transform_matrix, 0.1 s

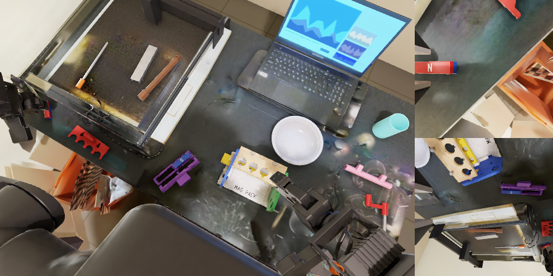R 299 -99 314, 34 69 -64, 15 63 76, 33. L 182 708 55, 19 19 -96, -71 71 0, 33. Camera 166 16 899, 24 13 -96, 49 -87 0
right matrix: -0.930 0.146 0.337 0.299 0.350 0.630 0.693 -0.099 -0.111 0.762 -0.637 0.314; gripper: 0.033
left matrix: -0.681 -0.708 0.187 0.182 -0.683 0.706 0.185 0.708 -0.263 -0.001 -0.965 0.055; gripper: 0.033

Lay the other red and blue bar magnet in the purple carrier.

right matrix: -0.930 0.146 0.338 0.300 0.351 0.629 0.694 -0.099 -0.111 0.764 -0.636 0.314; gripper: 0.034
left matrix: -0.680 -0.708 0.189 0.184 -0.683 0.706 0.186 0.708 -0.265 -0.003 -0.964 0.055; gripper: 0.034
